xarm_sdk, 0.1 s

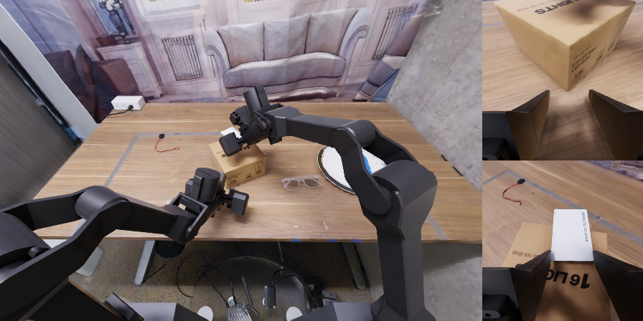R 510 36 113, 56 43 -71, 60 -80 0, 51. L 361 84 32, 77 -26 -58, -32 -95 0, 51. Camera 8 23 542, 69 1 -73, 0 -100 -1
right.set_servo_cartesian([509.6, 35.7, 113.2, -179.7, -44.6, 36.8])
right.set_gripper_position(508)
left.set_servo_cartesian([361.3, 84.2, 32.0, 179.8, -54.6, -18.4])
left.set_gripper_position(502)

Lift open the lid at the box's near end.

right.set_servo_cartesian([518.6, 41.5, 110.0, -180.3, -45.0, 39.1])
right.set_gripper_position(475)
left.set_servo_cartesian([361.3, 84.2, 31.9, 179.9, -54.6, -18.6])
left.set_gripper_position(507)
